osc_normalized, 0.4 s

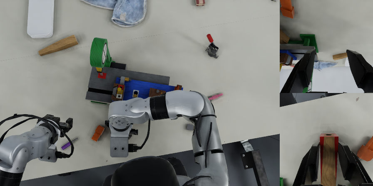R 187 40 27, -25 6 -97, 24 97 0, 26. L 264 199 112, 45 -19 -87, 37 93 -1, 51. Camera 81 8 926, 25 -5 -97, -21 -98 0

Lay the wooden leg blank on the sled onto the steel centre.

[-0.174, 0.163, 0.069, 0.122, 0.074, -0.424, 1.00, 0.000, 0.000, 0.000, 0.000, 0.000, 0.000, -0.27]
